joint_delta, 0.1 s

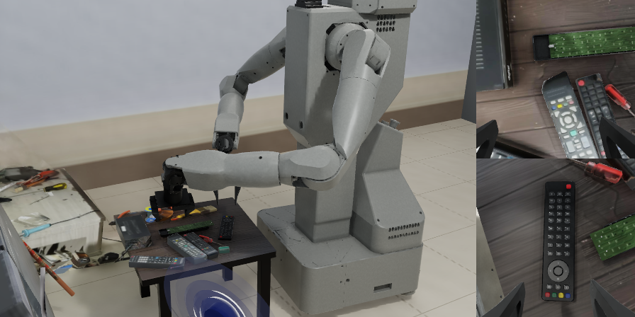R joints -34 -48 79 111 -42 -44 5, 383 -17 79, 14 51 -85, 93 -36 -6, 60. L joints 38 33 -50 -77 -12 21 74, 615 110 121, -4 -44 -90, -100 8 1, 89. Camera 967 1701 907, -32 -88 -34, -94 34 0

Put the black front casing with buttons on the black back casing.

R506519509470508515495509 L500500500500500500500501
